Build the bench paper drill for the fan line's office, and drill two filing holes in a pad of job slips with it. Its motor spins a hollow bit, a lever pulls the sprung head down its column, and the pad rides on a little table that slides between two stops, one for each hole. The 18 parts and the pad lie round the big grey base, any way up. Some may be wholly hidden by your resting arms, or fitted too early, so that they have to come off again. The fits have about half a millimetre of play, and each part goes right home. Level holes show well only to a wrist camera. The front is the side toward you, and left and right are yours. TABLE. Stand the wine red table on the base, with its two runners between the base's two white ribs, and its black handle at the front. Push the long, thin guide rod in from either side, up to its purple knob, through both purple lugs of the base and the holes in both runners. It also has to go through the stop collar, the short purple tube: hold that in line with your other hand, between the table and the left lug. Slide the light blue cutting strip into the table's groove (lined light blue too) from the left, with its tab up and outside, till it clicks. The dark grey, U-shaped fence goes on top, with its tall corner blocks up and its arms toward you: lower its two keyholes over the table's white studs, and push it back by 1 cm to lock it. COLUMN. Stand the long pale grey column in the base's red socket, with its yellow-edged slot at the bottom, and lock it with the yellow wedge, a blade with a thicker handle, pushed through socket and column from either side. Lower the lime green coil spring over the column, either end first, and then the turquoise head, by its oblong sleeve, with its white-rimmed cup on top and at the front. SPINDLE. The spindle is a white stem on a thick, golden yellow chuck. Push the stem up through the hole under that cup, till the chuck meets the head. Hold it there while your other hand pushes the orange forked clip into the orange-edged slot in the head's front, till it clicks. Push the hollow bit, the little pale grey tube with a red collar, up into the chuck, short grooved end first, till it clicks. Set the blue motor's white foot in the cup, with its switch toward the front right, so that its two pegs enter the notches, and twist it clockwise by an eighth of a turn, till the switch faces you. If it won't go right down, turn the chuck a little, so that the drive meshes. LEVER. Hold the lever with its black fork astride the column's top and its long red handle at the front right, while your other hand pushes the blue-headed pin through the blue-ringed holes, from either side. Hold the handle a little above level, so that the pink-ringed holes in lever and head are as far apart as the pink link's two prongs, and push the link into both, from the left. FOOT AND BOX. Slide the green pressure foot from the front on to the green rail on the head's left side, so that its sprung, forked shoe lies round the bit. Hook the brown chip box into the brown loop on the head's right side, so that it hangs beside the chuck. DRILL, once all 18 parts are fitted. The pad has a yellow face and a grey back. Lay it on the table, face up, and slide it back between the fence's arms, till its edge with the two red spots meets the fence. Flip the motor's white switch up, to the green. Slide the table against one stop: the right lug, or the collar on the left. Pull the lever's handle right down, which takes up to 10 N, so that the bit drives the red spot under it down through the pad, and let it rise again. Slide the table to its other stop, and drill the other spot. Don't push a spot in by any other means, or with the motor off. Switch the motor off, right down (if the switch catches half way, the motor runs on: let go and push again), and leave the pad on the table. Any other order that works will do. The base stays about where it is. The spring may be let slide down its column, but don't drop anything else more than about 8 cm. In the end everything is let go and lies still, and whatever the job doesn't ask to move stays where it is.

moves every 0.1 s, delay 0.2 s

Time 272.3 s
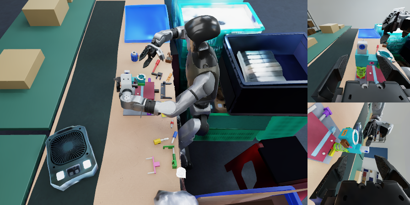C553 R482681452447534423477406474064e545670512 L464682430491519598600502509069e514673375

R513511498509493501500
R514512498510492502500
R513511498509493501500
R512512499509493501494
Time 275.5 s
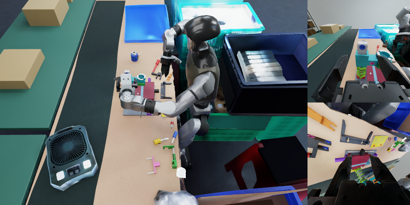C553 R514710461489588454532459414041e546662513 L464682430491519598600503509069e514673375

R512512514510494498500
R512511516510493498500
R511511515510493498500
R511511516510494498500
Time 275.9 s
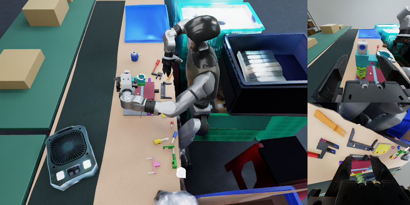C553 R517713465492592462540468414041e546661513 L464682430491519598600503509069e514673375

R511510516510494498500
R511510517510494498500
R511510517510494498500e501504500
R509508512507496497500e501504500
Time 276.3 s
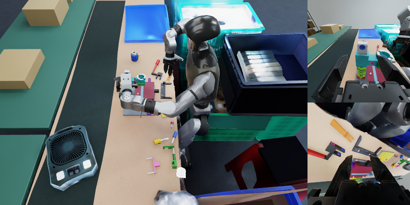C553 R519716470494596472547478414041e546661513 L464682430491519598600503509069e514673375

R508506510506497497500
R508506512506497497500
R509507514507497497500
R508507513507496498500
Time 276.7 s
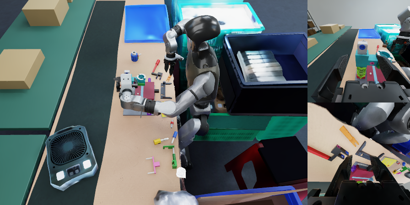C553 R521718473496598479551484416041e546661513 L464682430491519598600503509069e514673375

R506506511506496498500
R507506511506497498500
R507505509505498498500
R507505508505498498500
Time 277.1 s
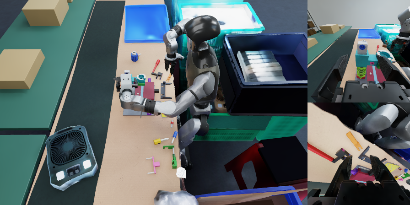C553 R522719477497599485555490417041e546661513 L464682430491519598600503509070e514673375

R506505508504498498500
R506505508504498497500
R506505508504499497500e499495500
R506505507504499497500
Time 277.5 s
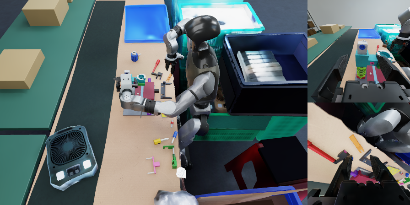C553 R523720479497599490558493419041e546661513 L464682430491519598600503509070e514673375

R507506508504499498500
R507505506503499498500
R506505507503499498500
R505504507503498498500
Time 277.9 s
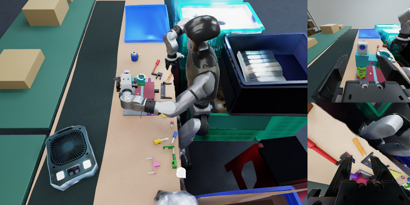C553 R524721481498600494559496420041e545660513 L464682430491519598600503509070e514673375

R505504507504498498500
R506505506503499498500
R507505506503499497500
R506504505502499497500e499495500
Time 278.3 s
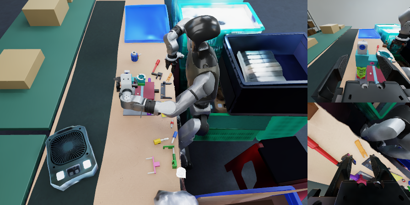C553 R524721483498600497561499421041e545660513 L464682430491519598600503509070e514673375

R505503503e499495500
R506503503
R506503501
R505503502
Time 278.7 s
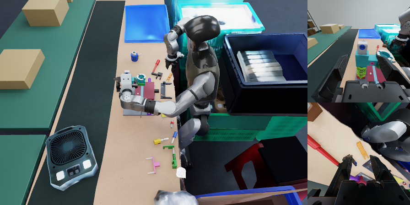C553 R524722484498600499563500422041e545659513 L464682430491519598600503509070e514673375

R505502502
R504502502
R502501501
hold
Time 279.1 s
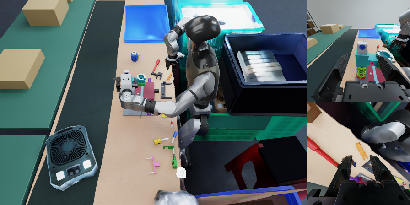C553 R525722484499600499562499422041e545659513 L464682430491519598600503509070e514673375

hold
hold
hold
R500510501
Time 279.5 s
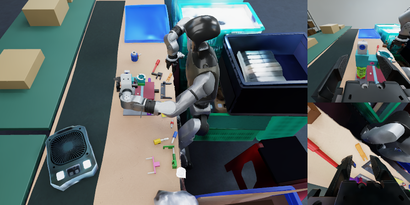C553 R525722484500600499563499422041e545660513 L464682430491519598600503509070e514673375

R499520502
R498523503
R499519504
R500516503
R500516502e499506499
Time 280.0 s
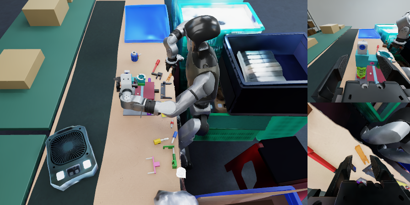C553 R525729484500600498562498422041e545666513 L464682430491519598600503509070e514673375

R501511501e498501499
R500505501
hold
hold
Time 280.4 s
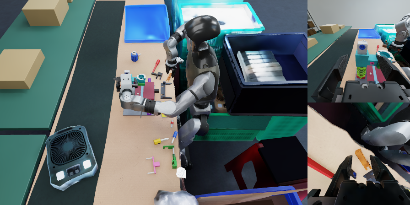C553 R525733484500600499562499422041e545668512 L464682430491519598600503509070e514673375

R499499500501500501460
R499499500501500501460
R500500500500500501474
R502500498499500499487
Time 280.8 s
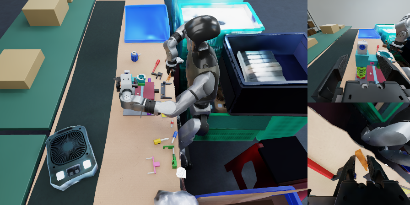C553 R524733485499600500562501422014e545668512 L464682430491519598600503509070e514673375

R500500499500499500487
R499500500500499500487
R501493500
R500485500
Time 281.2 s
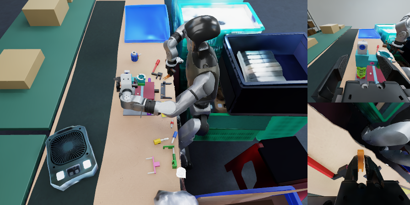C553 R525733485500600500563500422014e545667512 L464682430491519598600503509070e514673375

R500479499
R500478496
R500486496
R500493496
